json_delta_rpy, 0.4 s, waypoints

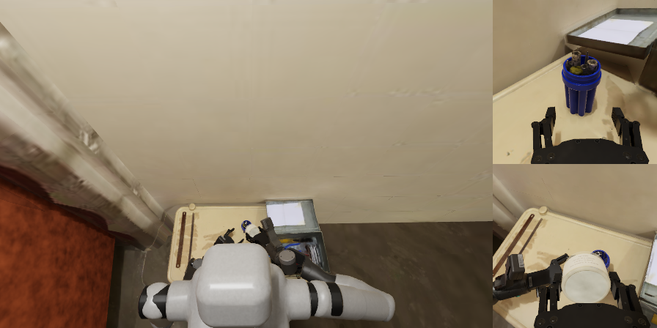R 286 -56 278, 63 48 -62, 46 -87 -20, 61. L 324 28 68, 65 -72 -25, -74 -67 1, 72. Camera -15 -25 1447, 50 0 -87, -1 -100 -1

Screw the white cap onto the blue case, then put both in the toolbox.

{"right": {"position": {"x": 0.1, "y": 0.2, "z": 0.3}, "rotation": {"roll": 0.0, "pitch": 0.0, "yaw": 0.1}, "grip": 0.28}, "left": {"position": {"x": 46.7, "y": -50.3, "z": -16.4}, "grip": 1.00}}
